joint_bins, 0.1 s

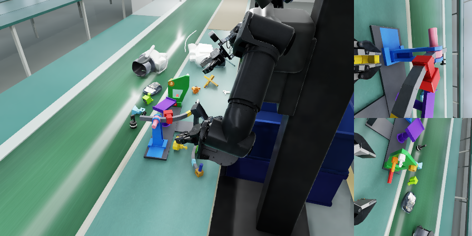R joints 105 -66 -48 -144 -57 2 -20, 258 -299 202, 72 26 -64, 34 -94 0, 77. L joints -17 52 -97 -112 45 -22 67, 271 138 65, 86 -8 -50, -10 -100 0, 16. Camera 52 989 788, 21 -79 -57, -97 -26 0

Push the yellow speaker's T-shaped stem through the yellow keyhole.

128 128 128 128 128 128 128 186 127 130 128 124 128 130 130 8
